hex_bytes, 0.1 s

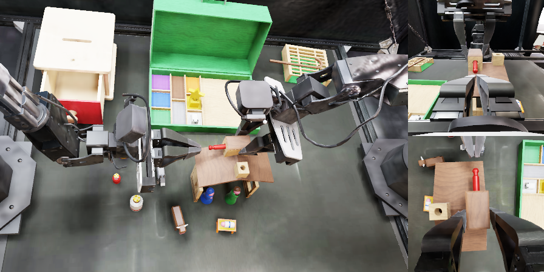R 177 540 295, -45 89 -6, -14 0 99, 28. L 92 552 283, 99 0 12, 12 0 -99, 0. Camera 700, 17 86 48, 98 -19 0

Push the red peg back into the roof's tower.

8048017FD800800800B9C7F9800801800800800FFF
